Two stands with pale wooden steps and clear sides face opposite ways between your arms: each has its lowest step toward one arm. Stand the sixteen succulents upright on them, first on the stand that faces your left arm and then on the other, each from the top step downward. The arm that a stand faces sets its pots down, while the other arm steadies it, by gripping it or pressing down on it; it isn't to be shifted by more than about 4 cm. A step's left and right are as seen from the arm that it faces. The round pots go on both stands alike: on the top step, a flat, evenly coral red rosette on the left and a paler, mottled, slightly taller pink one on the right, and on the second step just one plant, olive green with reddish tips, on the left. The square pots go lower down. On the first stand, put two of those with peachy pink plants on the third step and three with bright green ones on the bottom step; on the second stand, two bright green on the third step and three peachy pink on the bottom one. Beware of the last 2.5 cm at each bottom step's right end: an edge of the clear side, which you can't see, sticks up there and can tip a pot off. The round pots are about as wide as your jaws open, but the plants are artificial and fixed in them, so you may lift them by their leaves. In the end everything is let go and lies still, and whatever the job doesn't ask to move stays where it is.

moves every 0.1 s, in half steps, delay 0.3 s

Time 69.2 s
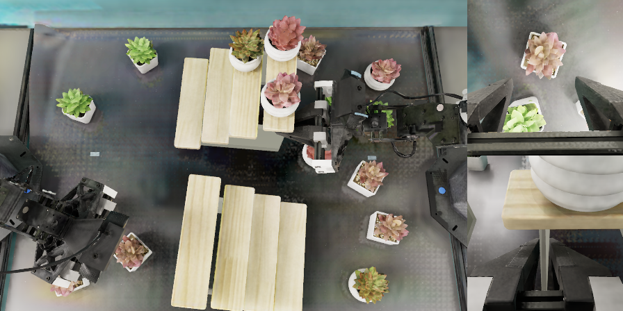C572 R525670314408538506507500600007 L458672262534593485462499408060

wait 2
L510528496
L520556492
L520560492
L519550494
L516544493
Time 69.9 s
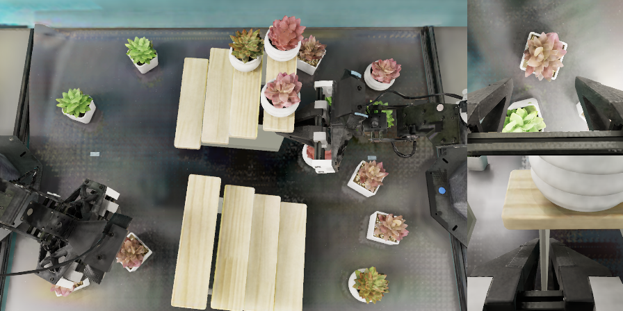C572 R525670314408538506507500600007 L459677262534593486462500408060

L514534495
L510524496
L504512499501502499460
L501504499501502499460
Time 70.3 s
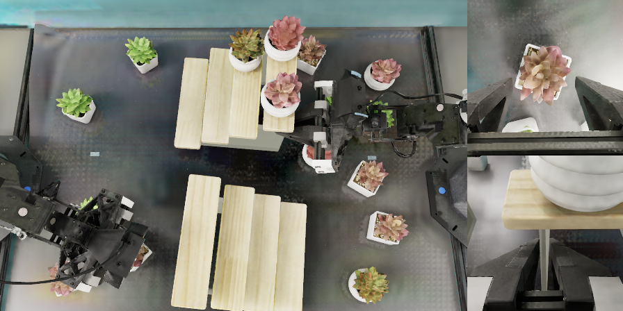C572 R525670314408538506507500600007 L462686261534593486462500408060

L500502500500500500460
L499502499500500500460
L499500499500500500460
L500500500500500500460
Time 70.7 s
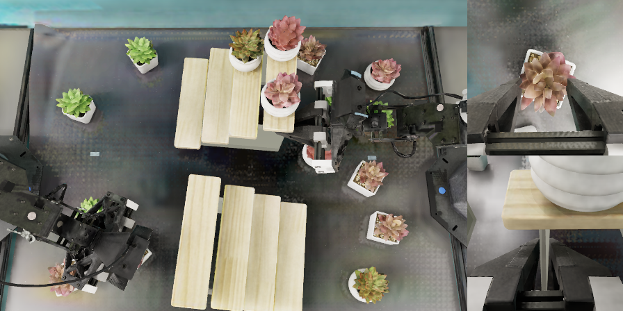C572 R525670314408538506507500600007 L463687261534593486461500408041

L497488500
L497474500
L501436499
L507400496
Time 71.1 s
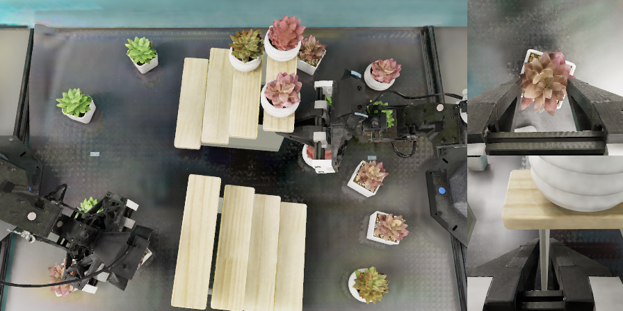C572 R525670314408538506507500600007 L463687261534593486462500408041

L511418495497500494490
L510454496
L511476495
L511482495
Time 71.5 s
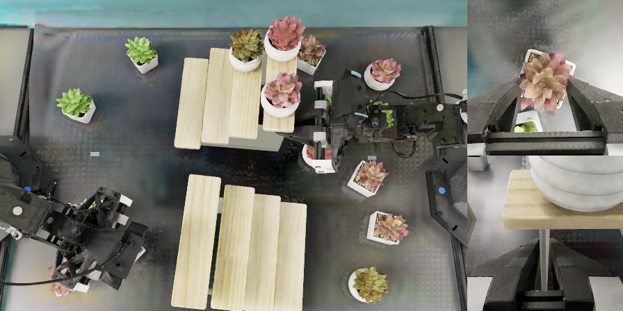C572 R525670314408538506507500600007 L461677261532594487462500408041

L511482495
L511482495497500494490
L509486497
L506490497
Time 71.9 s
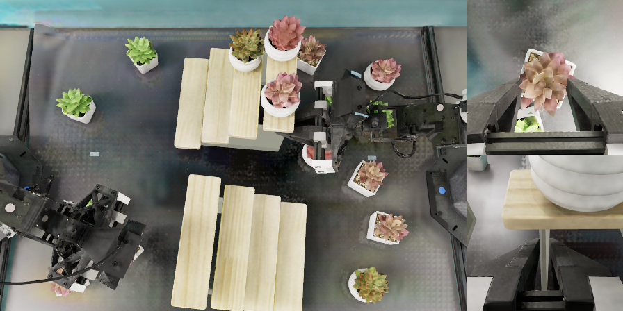C572 R525670314408538506507500600007 L461676261532594487462500408041

L504496499
hold
hold
hold
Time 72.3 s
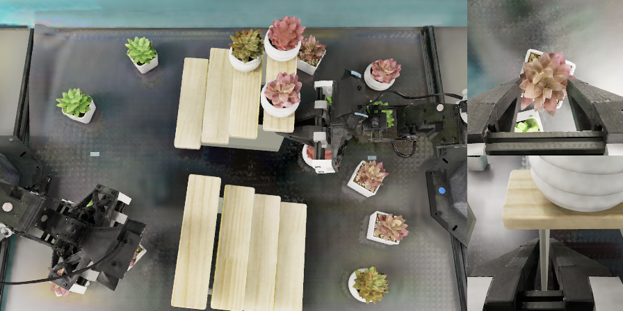C572 R525670314408538506507500600007 L463675261534593486462500408041

hold
L513490526500494500490
L527482552500486500490
L536476573500478500490
L526484557500482500490
L525482556500482500490
L526480560499478501490
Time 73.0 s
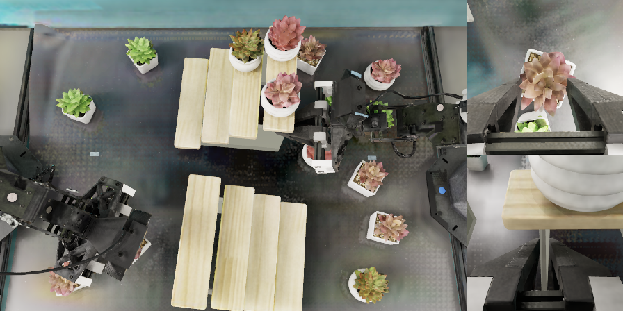C572 R525670314408538506507500600007 L466672267535593488467500406041

L533476573499474501490
L526484557501478501490
L525488556500478503490
L529486560500476503490
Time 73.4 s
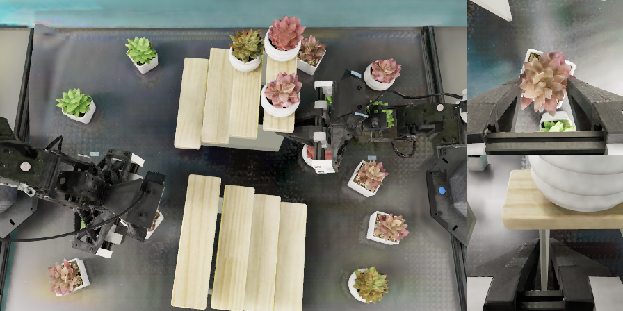C572 R525670314408538506507500600007 L471668277537593492479500402041

L533482576500472503490
L523486560500476503490
L526486560499476501490
L530486565500476503490
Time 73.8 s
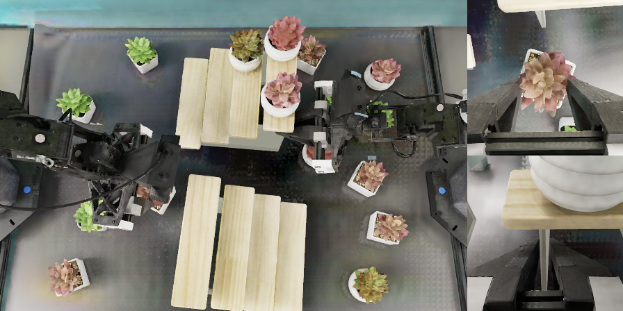C572 R525670314408538506507500600007 L477664287537593497491500400041

L536486576500472503490
L525490559500478503490
L526490557500478500490
L530490565500478500490
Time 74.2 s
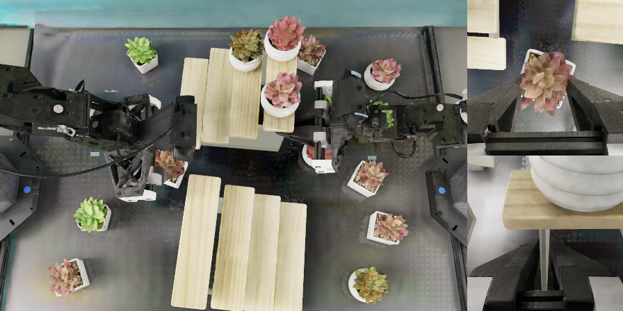C572 R525670314408538506507500600007 L482661298537593502505500400041

L537488575499476501490
L526492560500480503490
L526498557500484503490
L529500555500488500490
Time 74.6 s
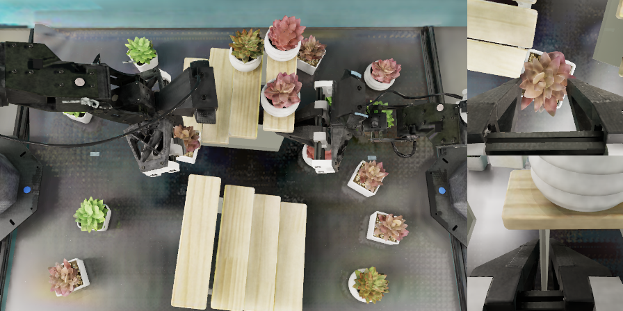C572 R525670314408538506507500600007 L488659308537593506517500401041

L528502556500490500490
L524502549500492500490
L512502530
L511508520
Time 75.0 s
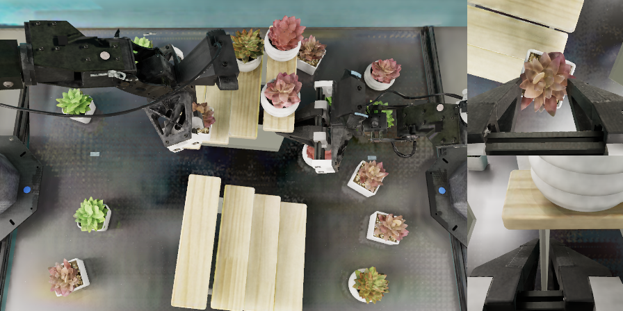C572 R525670314408538506507500600007 L493658317536593509524500403041

L511514517
L511518517
L509514516
L508512514
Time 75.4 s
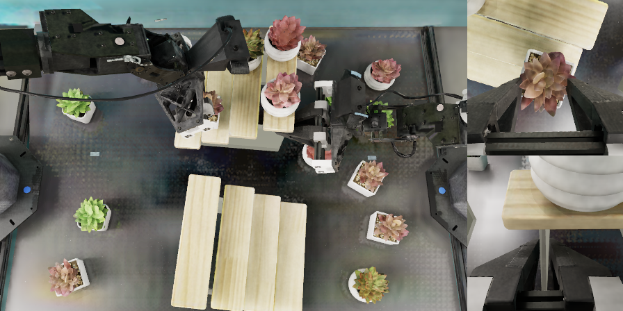C572 R525670314408538506507500600007 L496660321535593509526500403041

L505514509
L505514509
L504514504
L500510506
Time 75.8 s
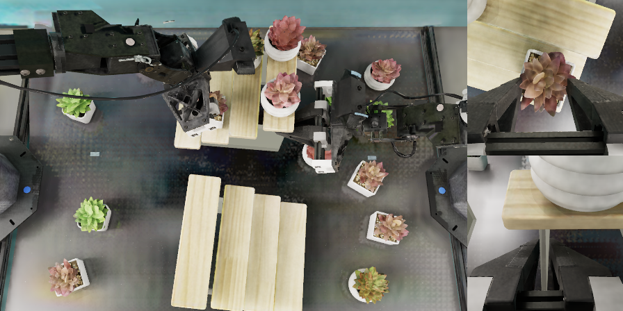C572 R525670314408538506507500600007 L498662322535593509526500403041

L498504504
L496504504
L496506504
L497504506
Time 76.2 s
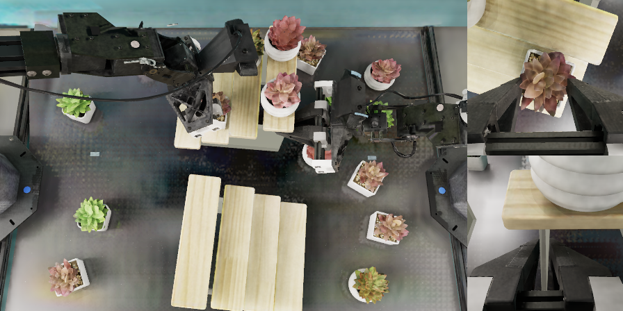C572 R525670314408538506507500600007 L499663322536593510526500403041

L496504504
L496506504
L496504504
L497502503
L497504500
L499504499
L499502499
hold
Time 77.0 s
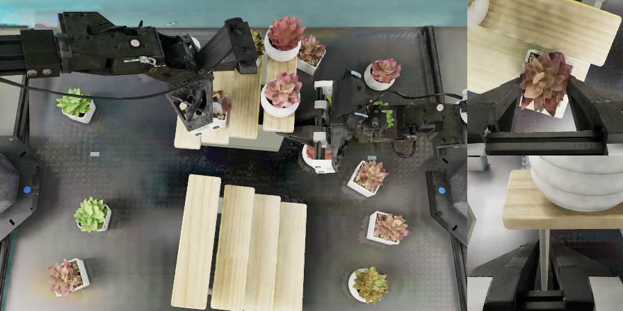C572 R525670314408538506507500600007 L499664323536593510526500404041

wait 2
L501506499
L500514497500498500490
L500512497500498500514
L499506499501498501511
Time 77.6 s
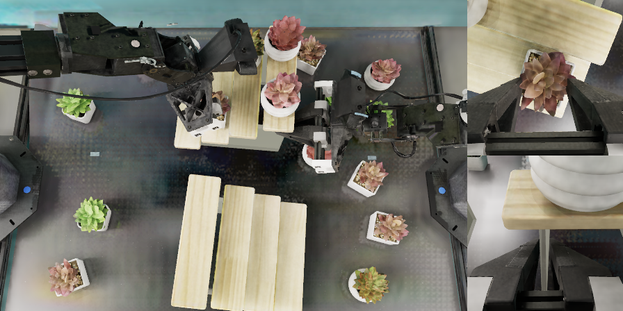C572 R525670314408538506507500600007 L498664323536593510526500404041

L497506497500500503508
L502504496
L500504494
L500502497
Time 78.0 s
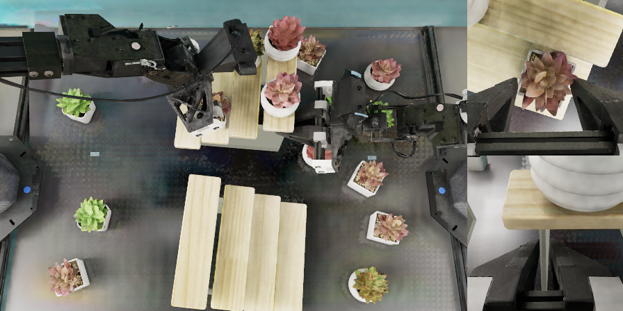C572 R525670314408538506507500600007 L498665323536593511528500404050

L496468496
L489436494
L474434478
L460446460503498494500
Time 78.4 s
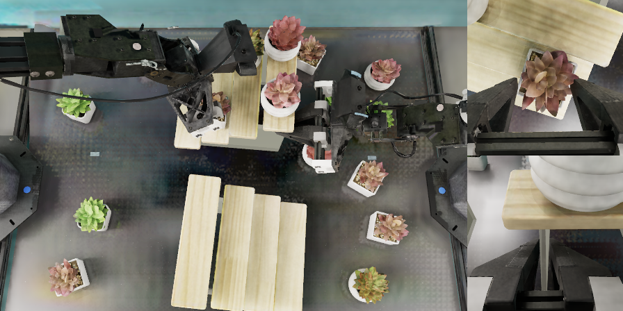C572 R525670314408538506507500600007 L497666323534594510528500404050

L448470445502498496511
L443488436501498499511
L440496439500498500506
L460496460
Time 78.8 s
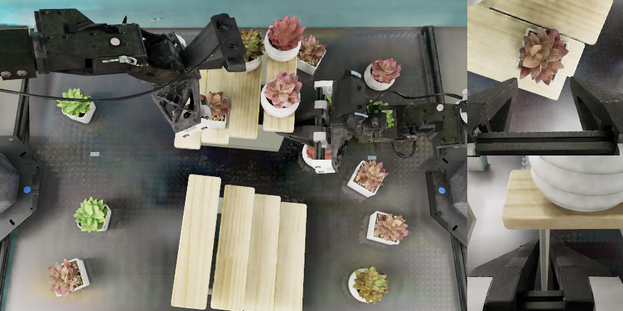C572 R525670314408538506507500600007 L491658318534593511530500404054

L463500461501498499500
L453504453
L448504442500498500500
L444506437500498500500
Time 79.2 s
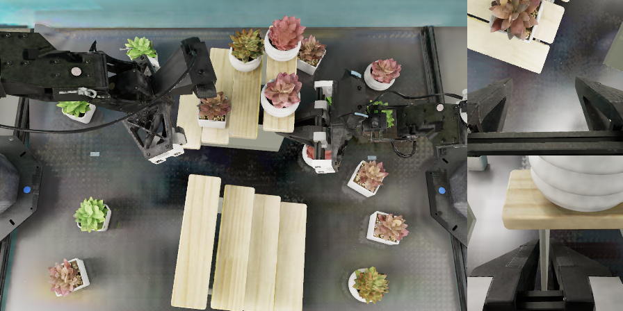C572 R525670314408538506507500600007 L483658310534594511532500405060

L441508440501496501500
L441510440
L443510439501498501500
L443512439501496501500
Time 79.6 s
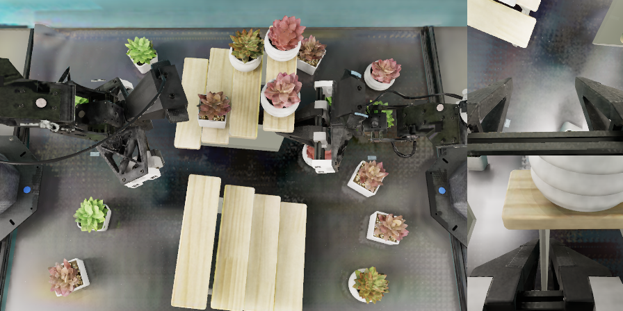C572 R525670314408538506507500600007 L473658299534593512535499406060

L442512442503496503500
L444514443503498503500
L442514442501498504500
L445514444503498503500
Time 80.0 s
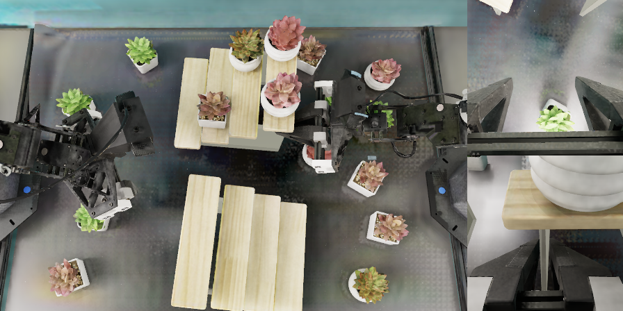C572 R525670314408538506507500600007 L463660288533593513539499408060

L444516443503498503500
L444516443503498503500
L445516444504498504500
L445518444504498504500
